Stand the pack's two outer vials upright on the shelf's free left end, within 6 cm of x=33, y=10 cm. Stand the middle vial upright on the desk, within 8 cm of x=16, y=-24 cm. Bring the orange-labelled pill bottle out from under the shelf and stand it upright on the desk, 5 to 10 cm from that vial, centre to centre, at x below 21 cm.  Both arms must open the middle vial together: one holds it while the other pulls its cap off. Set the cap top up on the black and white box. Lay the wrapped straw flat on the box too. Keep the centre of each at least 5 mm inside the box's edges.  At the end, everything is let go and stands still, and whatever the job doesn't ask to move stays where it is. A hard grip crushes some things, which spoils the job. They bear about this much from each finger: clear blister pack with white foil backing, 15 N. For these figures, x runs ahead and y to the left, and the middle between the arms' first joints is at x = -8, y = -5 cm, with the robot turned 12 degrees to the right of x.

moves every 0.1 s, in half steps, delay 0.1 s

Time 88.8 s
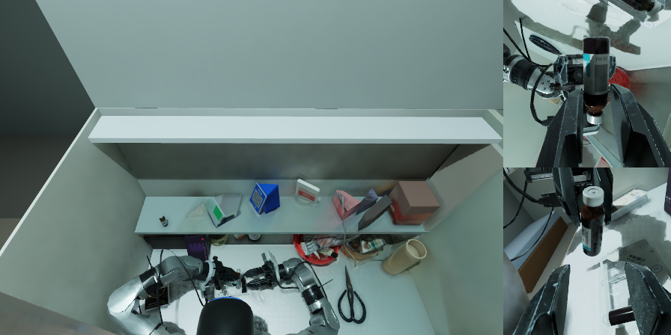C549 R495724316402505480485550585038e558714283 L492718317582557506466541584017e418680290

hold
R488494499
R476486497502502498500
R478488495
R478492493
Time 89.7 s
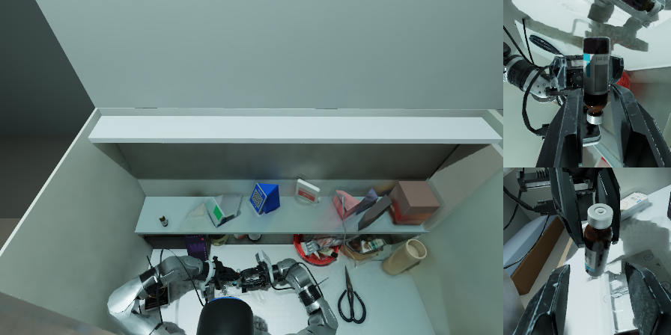C549 R489722316402507481487549586038e556715284 L492718317582557506466541584017e418680290

R484502497
R482500495
R482500495
R488500497
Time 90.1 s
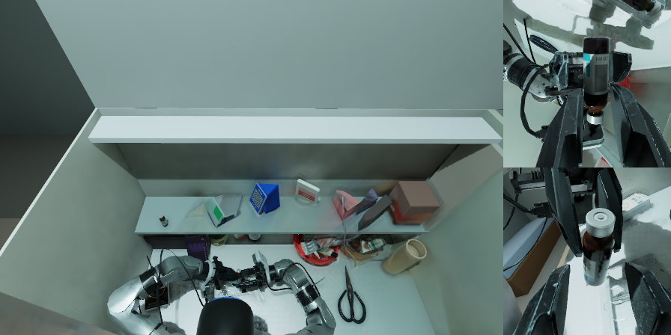C549 R486723315402507481487549586038e555715284 L492718317582557506466541584017e418680290

R492500496
R496500498
hold
hold
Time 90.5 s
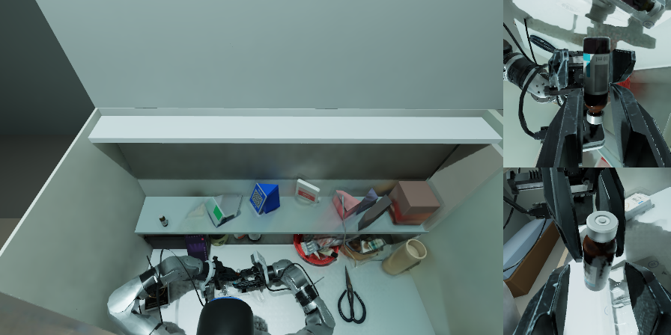C549 R486723315402507481487549586038e555716285 L492718317582557506466541584017e418680290

hold
hold
R500500500500500500469
R500500500500500500469
R500500500500500500483
